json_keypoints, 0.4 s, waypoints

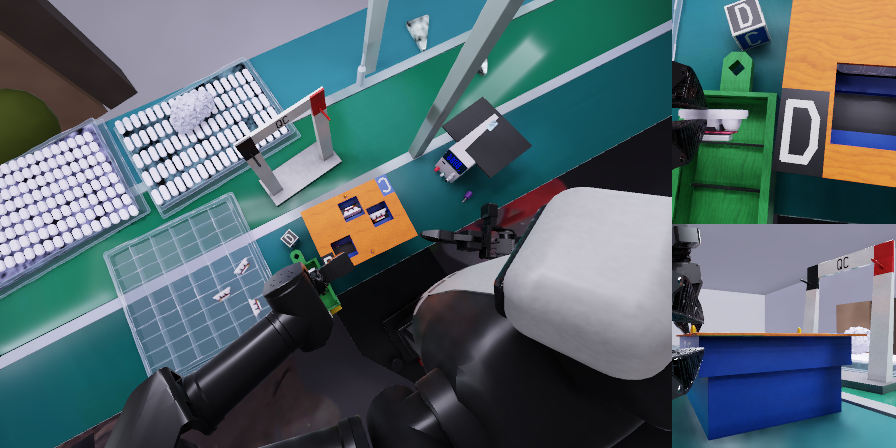R 187 -107 113, 66 75 0, 0 0 -100, 19. L 277 274 120, 17 0 -99, -99 4 -17, 7. Camera 227 192 927, 16 -10 -98, -53 -85 0
{"right": {"points": [107.5, -196.8, 112.7, 186.8, -106.7, 132.3, 186.8, -106.8, 92.8]}, "left": {"points": [257.3, 274.4, 238.3, 264.0, 274.6, 117.8, 290.3, 273.6, 122.2]}}

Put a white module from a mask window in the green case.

{"right": {"points": [107.2, -196.7, 112.8, 186.6, -106.8, 133.1, 186.6, -106.8, 92.8]}, "left": {"points": [219.4, 290.8, 190.4, 228.1, 290.2, 70.3, 247.8, 288.7, 73.4]}}
